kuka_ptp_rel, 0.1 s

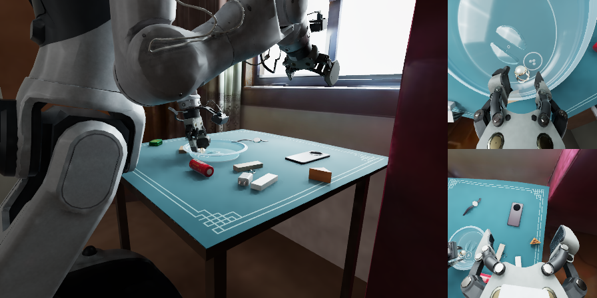R joints -89 -79 94 -127 -76 -3 65, 456 -248 266, 80 12 -58, 14 -99 -2, 121. L joints 68 -64 -37 -97 64 -11 -70, 296 90 27, 11 -18 -98, -86 -50 0, 48. Camera -192 -656 259, 61 75 -25, 78 -63 0

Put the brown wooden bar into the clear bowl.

L: PTP_REL {A1 0.02, A2 0.67, A3 -0.45, A4 -2.39, A5 -0.81, A6 0.31, A7 -1.96}
L: GRIP(47.9)
